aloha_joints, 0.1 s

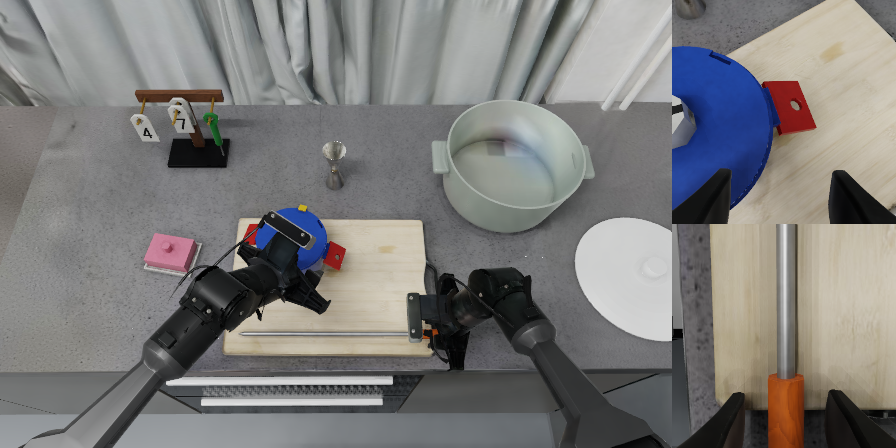R joints 16 85 -57 16 63 -80, 244 -166 33, -1 23 -97, 100 -2 -1, 39. L joints -37 82 -73 -2 46 1, 314 57 161, 51 -38 -77, -60 -80 0, 44. Camera 3 -2 870, 48 1 -87, 0 -100 -1
[-0.644, 1.432, -1.268, -0.030, 0.800, 0.016, 0.44, 0.273, 1.489, -1.001, 0.271, 1.104, -1.392, 0.39]

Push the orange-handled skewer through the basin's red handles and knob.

[-0.644, 1.432, -1.268, -0.030, 0.800, 0.016, 0.44, 0.283, 1.478, -0.992, 0.273, 1.091, -1.393, 0.38]
